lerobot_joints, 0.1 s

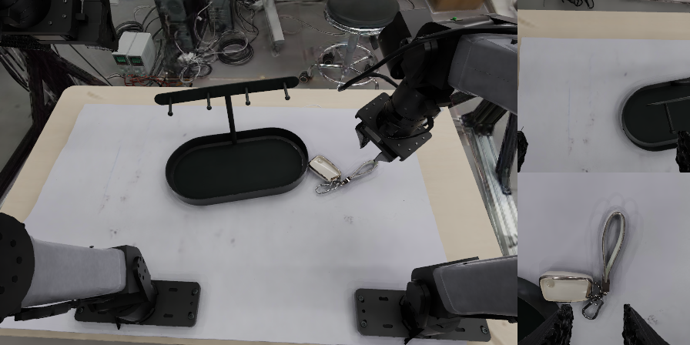R joints 13 80 58 -58 -2 61, 257 -166 104, 16 7 -98, -74 -65 -17, 33. L joints 13 76 98 -83 6 11, 274 275 309, 49 1 -87, 0 -100 -1, 94. Camera -78 11 561, 52 5 -85, 5 -100 -3
{"right_j1.pos": 12.8, "right_j2.pos": 79.8, "right_j3.pos": 58.1, "right_j4.pos": -58.1, "right_j5.pos": -1.9, "right_j6.pos": 61.1, "right_grip.pos": 35, "left_j1.pos": 12.9, "left_j2.pos": 76.0, "left_j3.pos": 98.1, "left_j4.pos": -83.2, "left_j5.pos": 6.2, "left_j6.pos": 10.7, "left_grip.pos": 100}

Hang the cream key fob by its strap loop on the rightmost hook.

{"right_j1.pos": 13.1, "right_j2.pos": 81.0, "right_j3.pos": 56.0, "right_j4.pos": -55.7, "right_j5.pos": -3.3, "right_j6.pos": 64.2, "right_grip.pos": 34, "left_j1.pos": 12.9, "left_j2.pos": 76.0, "left_j3.pos": 98.1, "left_j4.pos": -83.2, "left_j5.pos": 6.2, "left_j6.pos": 10.7, "left_grip.pos": 100}
